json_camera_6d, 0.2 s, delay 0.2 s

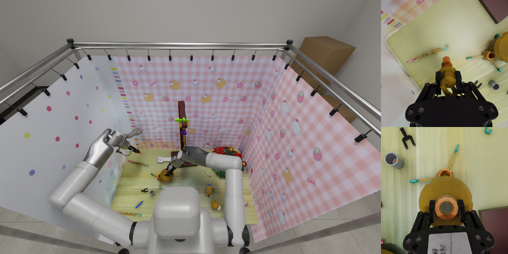R -176 336 1135, -56 57 60, -1 -73 69, 37. L -381 165 1062, 14 38 91, 85 42 -31, 22. Camera 1173, 1 -69 -72
{"right": {"position": [-0.176, 0.336, 1.135], "rotation": [-0.829, -0.377, -0.413, -0.012, -0.727, 0.686], "gripper": 0.037}, "left": {"position": [-0.381, 0.165, 1.062], "rotation": [0.504, -0.823, 0.263, 0.852, 0.422, -0.310], "gripper": 0.022}}

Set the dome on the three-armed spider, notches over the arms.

{"right": {"position": [-0.239, 0.340, 1.139], "rotation": [-0.852, -0.439, -0.285, 0.141, -0.718, 0.682], "gripper": 0.023}, "left": {"position": [-0.381, 0.165, 1.062], "rotation": [0.504, -0.823, 0.262, 0.852, 0.423, -0.310], "gripper": 0.010}}
